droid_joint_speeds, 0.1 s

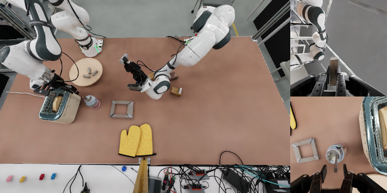R joints 21 -2 -19 -129 17 131 8, 538 -448 237, 7 23 -97, -25 -94 -24, 42. L joints -22 55 -24 -86 -111 72 48, 410 -94 406, -34 -58 74, 38 64 67, 17. Camera 828 28 931, -35 -1 -94, 0 100 -1

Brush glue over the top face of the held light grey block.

[0.01, 0.04, 0.01, -0.02, 0.02, 0.05, -0.01, 0.52, 0.00, 0.00, 0.00, 0.00, 0.00, 0.00, 0.00, 1.00]
